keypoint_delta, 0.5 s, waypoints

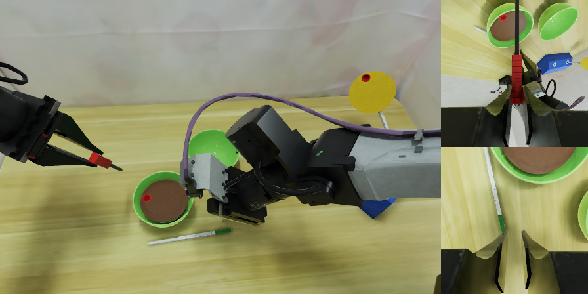R 35 490 211, -60 80 5, 0 -7 100, 17. L -169 337 226, 43 88 20, 38 -38 84, 14. Camera 544, 4 81 59, 100 -5 0

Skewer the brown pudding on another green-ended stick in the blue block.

R456506496506497469496502459 L500500500495505488505495511
